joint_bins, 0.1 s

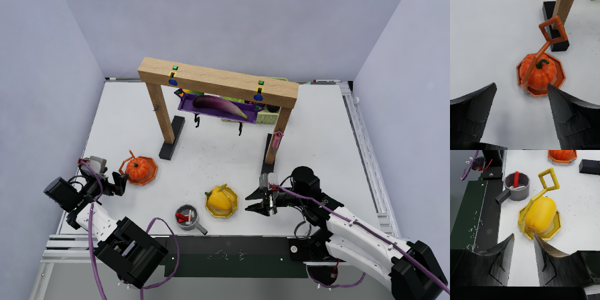R joints 37 46 14 11 -50 -16, 120 -64 117, 3 97 -25, 100 -3 -2, 31. L joints 55 52 18 -8 67 40, 232 386 104, 93 -27 -26, -29 -96 -1, 80. Camera -172 21 944, 51 -1 -86, 0 -100 1

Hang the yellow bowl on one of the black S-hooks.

133 131 125 141 137 133 84 128 128 128 128 128 128 221
